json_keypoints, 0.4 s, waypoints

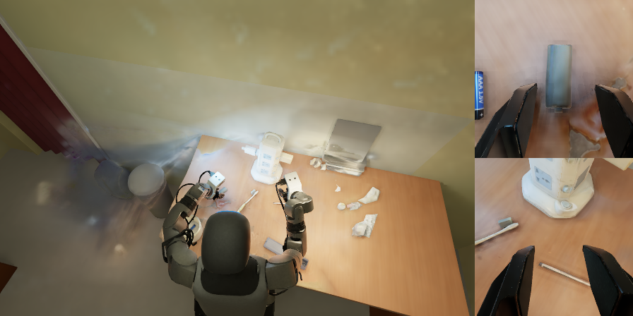R 348 -191 152, 68 28 -68, 38 -93 -1, 38. L 378 85 32, 38 -38 -84, -67 -75 3, 46. Camera -128 -25 1074, 56 3 -83, 5 -100 0
{"right": {"points": [266.7, -224.7, 232.9, 337.5, -164.2, 151.9, 359.3, -218.0, 151.5]}, "left": {"points": [332.2, 130.3, 133.4, 355.9, 60.3, 33.3, 399.9, 109.5, 31.1]}}

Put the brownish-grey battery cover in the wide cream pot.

{"right": {"points": [266.8, -224.9, 232.8, 337.4, -164.0, 151.9, 359.5, -218.4, 151.5]}, "left": {"points": [336.5, 128.7, 139.4, 361.0, 58.6, 39.4, 406.2, 108.2, 38.2]}}
